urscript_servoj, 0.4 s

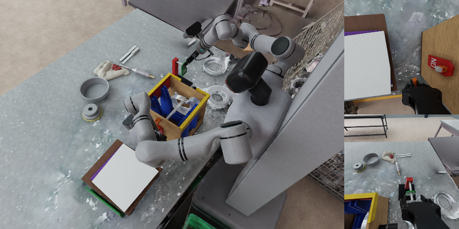R joints 52 89 -93 -112 -135 -118 236, 407 -209 229, 47 -5 -88, -10 -100 0, 58. L joints -49 -80 116 76 98 105 -212, 269 234 110, -28 -6 -96, -11 -99 9, 14. Camera -27 595 1090, 31 -46 -83, -83 -56 0
servoj([0.9141, 1.5528, -1.6303, -1.9563, -2.3635, -2.0629, 4.1277]) # right
rq_move(26) # right
servoj([-0.8596, -1.3985, 2.0159, 1.3300, 1.7138, 1.8271, -3.7052]) # left
rq_move(197) # left

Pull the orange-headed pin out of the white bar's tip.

rq_move(27) # right
servoj([-0.9045, -1.5397, 2.1187, 1.1329, 1.8116, 1.7605, -3.7060]) # left
rq_move(255) # left
